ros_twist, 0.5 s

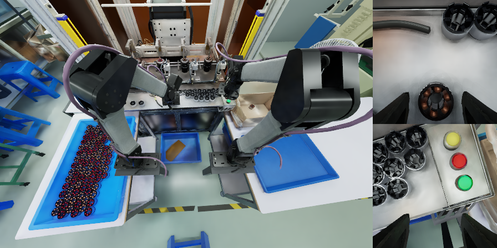R 360 -244 93, 40 -10 -91, -24 -97 0, 52. L 374 83 33, 54 5 -84, 6 -100 -2, 51. Camera -87 0 565, 47 -1 -88, -2 -100 1

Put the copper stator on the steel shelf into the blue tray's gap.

right_twist: {linear: {x: 0.000, y: 0.000, z: 0.000}, angular: {x: 0.00, y: 0.00, z: 0.00}}
right_gripper: {position: 0.052}
left_twist: {linear: {x: -0.002, y: 0.001, z: -0.001}, angular: {x: 0.01, y: 0.01, z: 0.01}}
left_gripper: {position: 0.040}
